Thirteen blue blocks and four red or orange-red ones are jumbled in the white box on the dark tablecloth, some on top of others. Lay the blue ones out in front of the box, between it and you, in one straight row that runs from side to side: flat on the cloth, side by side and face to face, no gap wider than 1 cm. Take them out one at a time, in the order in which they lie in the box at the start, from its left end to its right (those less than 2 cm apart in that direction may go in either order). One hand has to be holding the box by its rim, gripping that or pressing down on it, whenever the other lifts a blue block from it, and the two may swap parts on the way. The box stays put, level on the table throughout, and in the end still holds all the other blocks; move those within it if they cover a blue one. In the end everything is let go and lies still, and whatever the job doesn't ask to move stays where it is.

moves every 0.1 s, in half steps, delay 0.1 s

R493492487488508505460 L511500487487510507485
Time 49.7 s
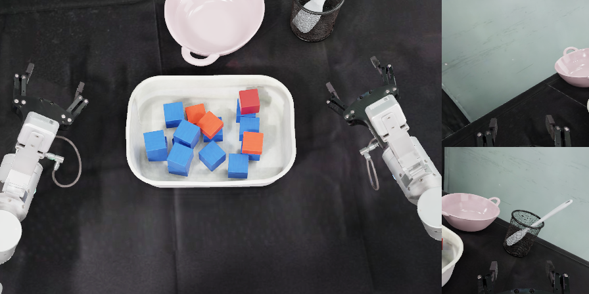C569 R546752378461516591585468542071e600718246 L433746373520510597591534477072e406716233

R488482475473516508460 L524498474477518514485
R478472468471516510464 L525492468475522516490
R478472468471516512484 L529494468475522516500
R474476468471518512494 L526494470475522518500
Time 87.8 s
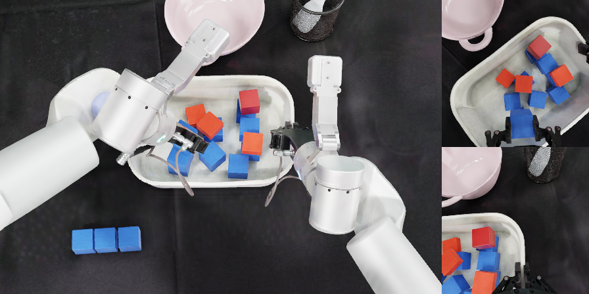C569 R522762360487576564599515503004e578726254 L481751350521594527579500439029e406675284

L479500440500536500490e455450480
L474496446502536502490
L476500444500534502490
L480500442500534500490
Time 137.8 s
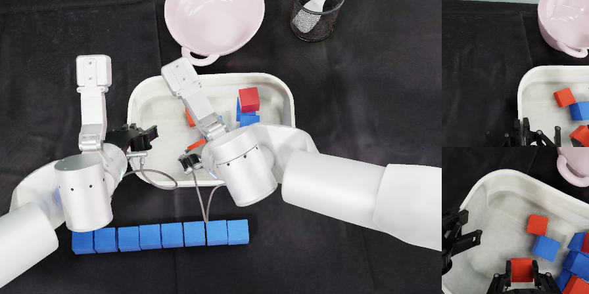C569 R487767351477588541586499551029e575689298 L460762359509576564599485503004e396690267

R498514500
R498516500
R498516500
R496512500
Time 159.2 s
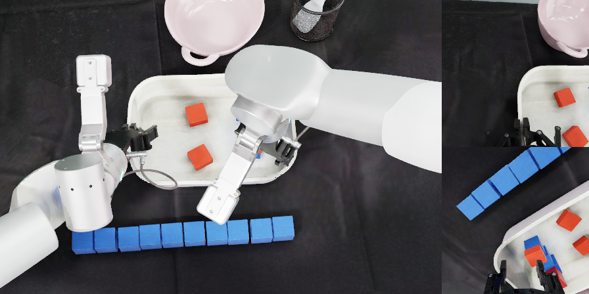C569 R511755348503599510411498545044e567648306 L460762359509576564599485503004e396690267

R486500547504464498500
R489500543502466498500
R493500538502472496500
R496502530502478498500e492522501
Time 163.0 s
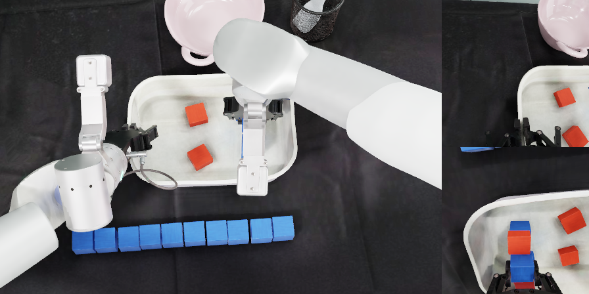C569 R507756363501599513400501502030e560660307 L460762359509576564599485503004e396690267

R498474506e512494499
Re506508500
R496502496
hold
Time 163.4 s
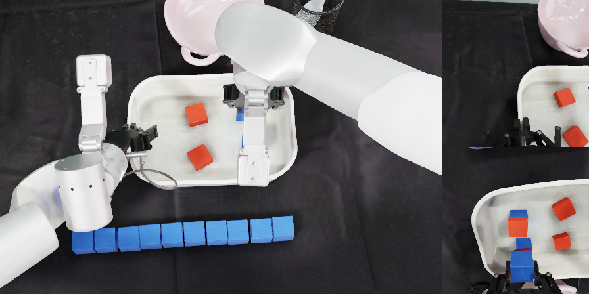C569 R507753364501599514400500502030e563657307 L460762359509576564599485503004e396690267

hold
R510500481500516500490
R519500465500532500490
R523498458500536500490
R523496458500536500490
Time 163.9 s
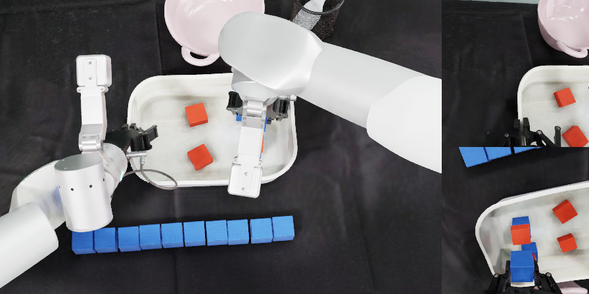C569 R510753358504599514402501521030e567656306 L460762359509576564599485503004e396690267

R523498458500534502490
R523498458500534502490
R525498458500536500490e520476496
R523496458500536500490e516472495
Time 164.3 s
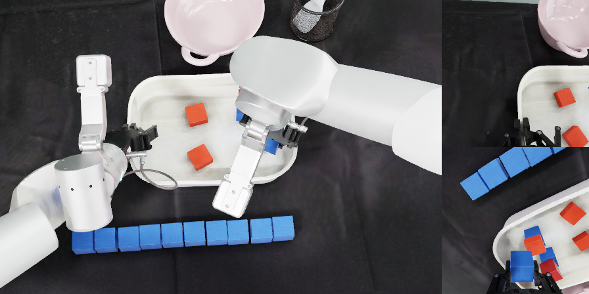C569 R515753348506599512412500547029e574655306 L460762359509576564599485503004e396690267

R527496462502536498490
R525498460500536500490
R525500458500536500490
R525498460500536500490
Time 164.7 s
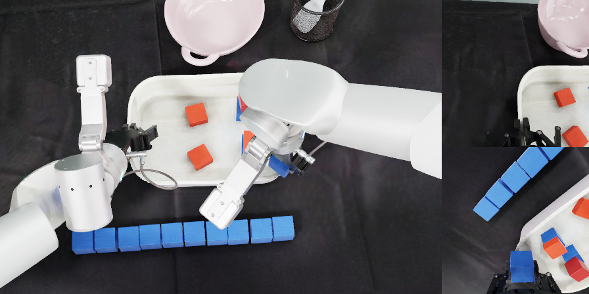C569 R520753340510599511428500569029e578652304 L460762359509576564599485503004e396690267

R523498458500536500490e519486493
R521500458500536500490e519486493
R525504462500534500490
R523510460500536500490
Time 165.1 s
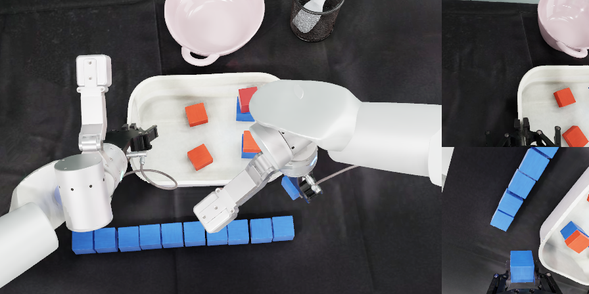C569 R525753332512599507449500586029e582652303 L460762359509576564599485503004e396690267

R519518459500538500490
R515526461500536500490
R512536469500536500490
R508544473498536502490
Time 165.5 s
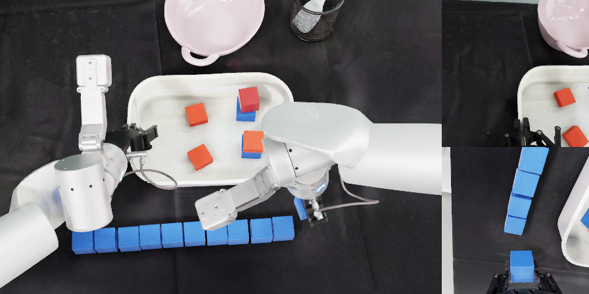C569 R529758325514599505474499597029e586658302 L460762359509576564599485503004e396690267

R504546480498528502490
R501542490498518500490
R498534494498514500490e492522501
R498526496500510500490e492512501
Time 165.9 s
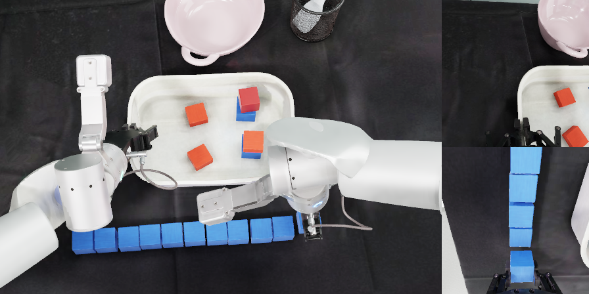C569 R529766322513599501490501600029e587666301 L460762359509576564599485503004e396690267

R500520500
R500518498
R498516500
R498516500
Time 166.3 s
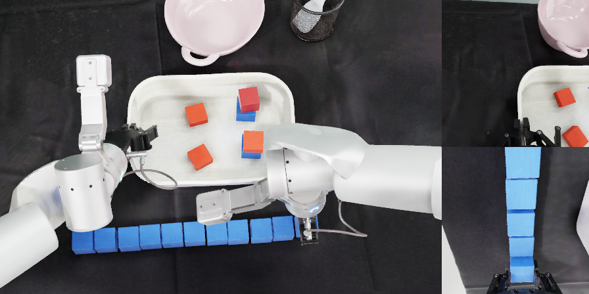C569 R529770322514599501492500600029e586668301 L460762359509576564599485503004e396690267

R498516500
R498514500e488494505
R498508502500500500517e490488505
R502500506502500498517
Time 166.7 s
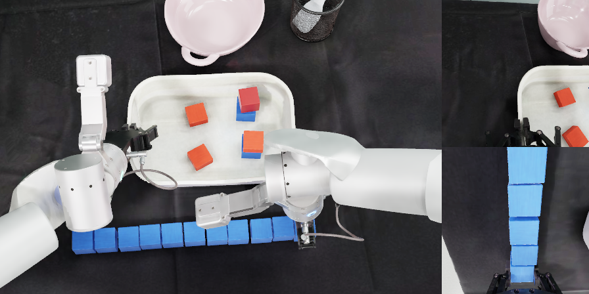C569 R528772321514599500492501600030e585669302 L460762359509576564599485503004e396690267

R502500504502500500514
hold
hold
hold
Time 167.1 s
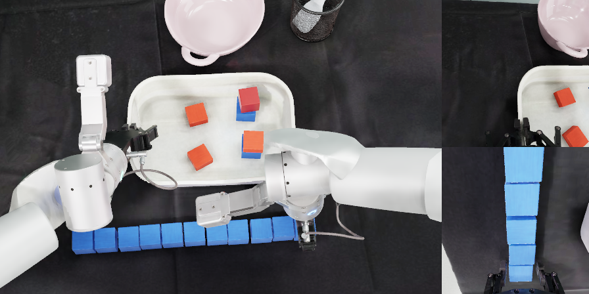C569 R528772322514599501492500600044e586667302 L460762359509576564599485503004e396690267

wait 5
R498470502502506502500
R498440504504510504500
R493434517509522511500
R490444523513530515500
R493454536515532513500
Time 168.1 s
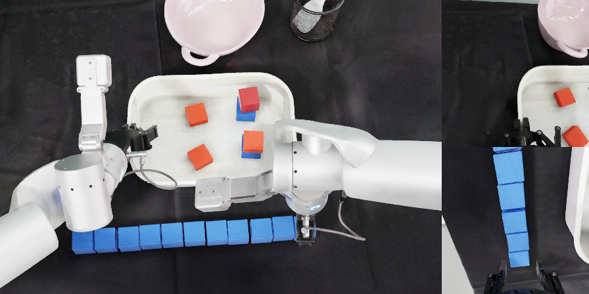C569 R526761323507600504508495600044e590663301 L460762359509576564599485503004e396690267

R491462539513532513500
R487472543513534515500
R482480547513534515500
R482492547513534515500e506514496
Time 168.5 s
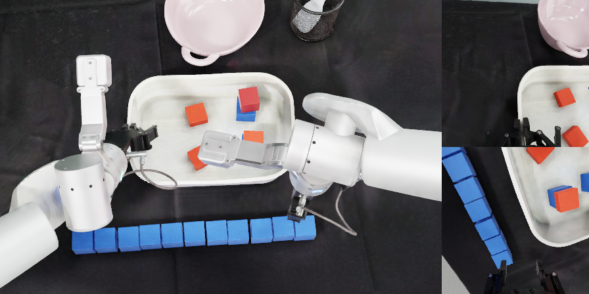C569 R523755332498599513532488594044e593661299 L460762359509576564599485503004e396690267

R480496547513534515500e500504500
R484498549513532513500
R482500549511532515500
R478502546511534517500
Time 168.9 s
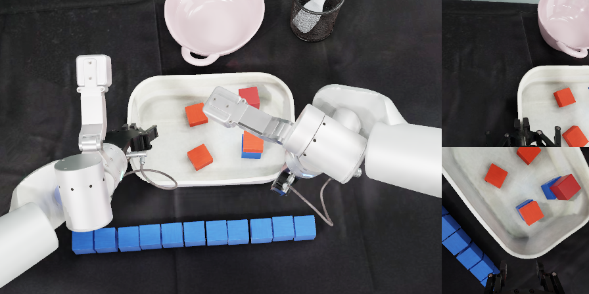C569 R519755342491597524556485582044e594663299 L460762359509576564599485503004e396690267

R478500548513534515500e490500505
R478500546511532515500e485500507
R482498549513532513500
R480500547513534515500
